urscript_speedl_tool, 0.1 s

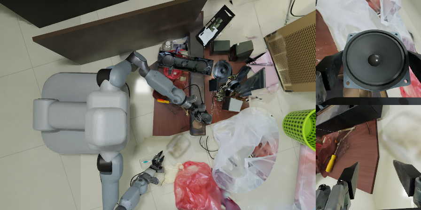R 90 1845 -397, 52 61 59, 24 56 -79, 52. L 397 1774 -134, 74 42 -53, -24 -58 -78, 82. Camera 2017, 3 100 -2, 100 -3 0

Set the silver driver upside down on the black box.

speedl(in_tool([0.061, -0.020, 0.039, 0.10, 0.12, 0.07]), a=5) # right
rq_move(118) # right
speedl(in_tool([0.010, 0.012, 0.004, -0.14, -0.01, -0.11]), a=5) # left
rq_move(150) # left
